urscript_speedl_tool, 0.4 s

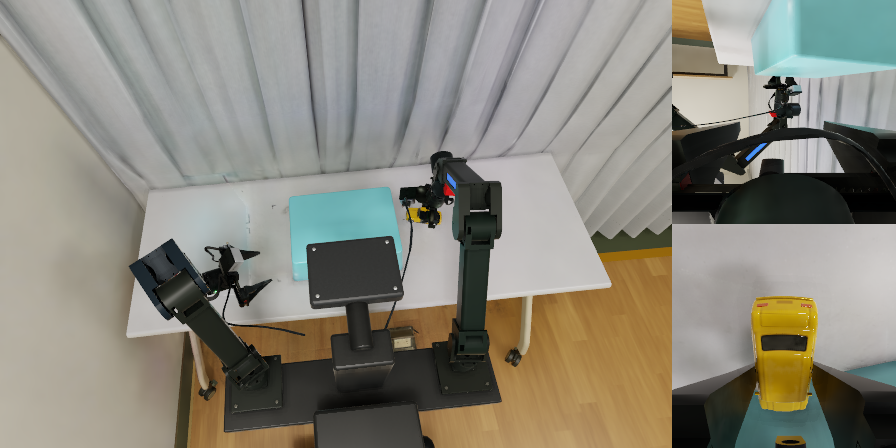R 242 1069 641, -19 98 2, -18 -2 -98, 43. L -215 950 420, 88 24 42, -43 2 90, 83. Camera 1135, -2 87 50, 100 2 0

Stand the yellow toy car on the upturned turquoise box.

speedl(in_tool([-0.068, 0.016, -0.135, -0.09, 0.04, -0.48]), a=5) # right
rq_move(255) # right
speedl(in_tool([0.000, 0.000, 0.000, 0.00, 0.00, 0.00]), a=5) # left
rq_move(2) # left
